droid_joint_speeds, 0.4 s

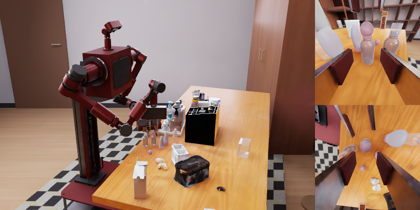R joints 143 -101 -122 -90 28 137 -57, 340 -84 124, 1 -1 -100, 95 30 0, 36. L joints -63 -93 147 -113 10 25 16, 312 -37 54, 54 -80 -25, -83 -56 -1, 47. Camera 944 -1679 903, -32 88 -34, 94 34 0

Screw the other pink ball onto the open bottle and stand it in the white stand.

[-0.03, -0.07, 0.03, 0.02, -0.09, 0.01, 0.16, 0.61, 0.00, 0.00, 0.00, 0.00, 0.00, 0.00, 0.00, 0.50]
